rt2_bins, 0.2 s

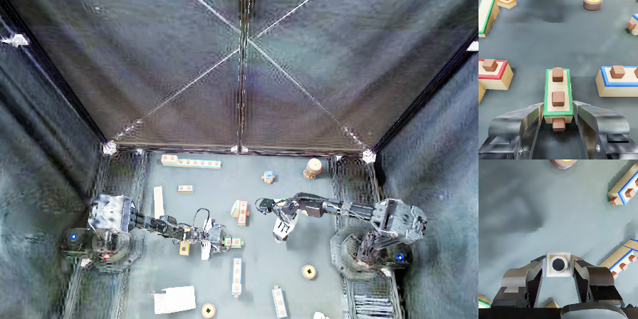R 41 -164 86, -34 18 -92, -79 49 38, 30. L 22 35 16, 0 -81 -58, -100 1 0, 31. Camera -220 6 1246, 44 0 -90, 3 -100 2

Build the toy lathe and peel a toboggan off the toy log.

0 116 152 130 167 112 137 255 128 128 128 128 128 128 255
